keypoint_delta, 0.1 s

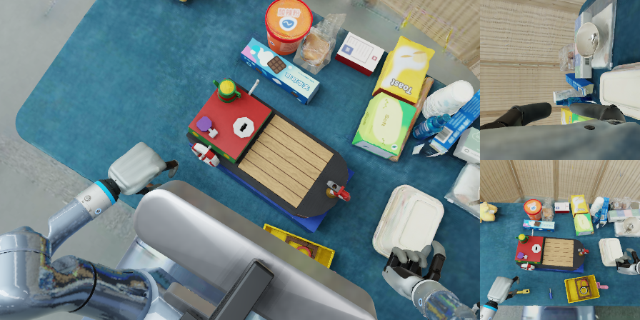R 384 858 -27, 71 27 65, -13 96 -26, 23, tips -13 103 114, -28 126 134, -31 81 85, -49 78 81, -63 79 64. L -170 956 115, 49 82 -30, 69 -16 71, 24, tips 15 99 117, 36 122 134, 29 80 71, 47 78 67, 63 84 55. Camera 1083, 0 99 17, 100 0 0

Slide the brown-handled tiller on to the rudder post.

R500500500501494502499506498t500500500i500500500r500500500 L487531496499504512496496488t500500501i500501500
